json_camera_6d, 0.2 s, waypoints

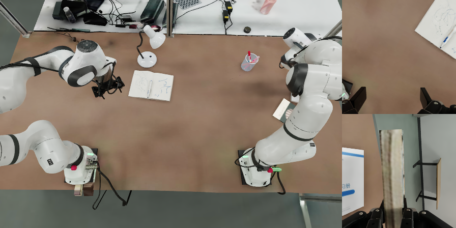R 909 -285 1153, 84 38 38, 49 -23 -84, 28. L -308 -102 1020, 0 40 92, 90 -40 18, 89. Camera 1216, 2 -37 -93
{"right": {"position": [0.909, -0.285, 1.153], "rotation": [0.236, -0.894, 0.381, 0.488, -0.231, -0.842], "gripper": 0.028}, "left": {"position": [-0.308, -0.102, 1.020], "rotation": [-0.441, -0.823, 0.359, 0.898, -0.404, 0.177], "gripper": 0.089}}

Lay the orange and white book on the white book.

{"right": {"position": [0.910, -0.268, 1.197], "rotation": [0.253, -0.897, 0.363, 0.464, -0.216, -0.859], "gripper": 0.000}, "left": {"position": [-0.308, -0.102, 1.020], "rotation": [-0.439, -0.823, 0.360, 0.898, -0.402, 0.178], "gripper": 0.089}}
